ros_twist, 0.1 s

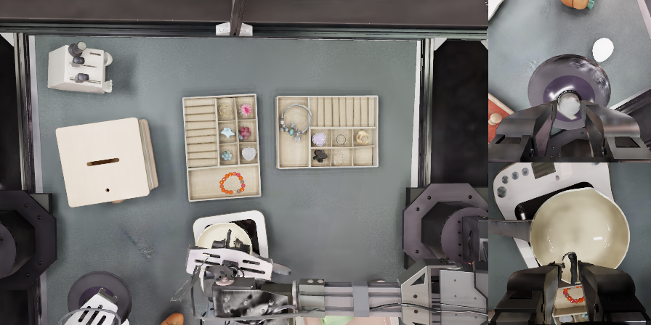R -5 11 88, 4 -6 -100, 18 98 -5, 17. L -108 255 147, 0 1 -100, -82 57 1, 25. Camera 211 39 868, -7 -7 -99, -1 -100 7

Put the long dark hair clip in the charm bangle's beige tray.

right_twist: {linear: {x: 0.052, y: -0.070, z: 0.002}, angular: {x: 0.03, y: -0.01, z: -0.35}}
right_gripper: {position: 0.003}
left_twist: {linear: {x: 0.000, y: 0.000, z: 0.000}, angular: {x: 0.00, y: 0.00, z: 0.00}}
left_gripper: {position: 0.000}
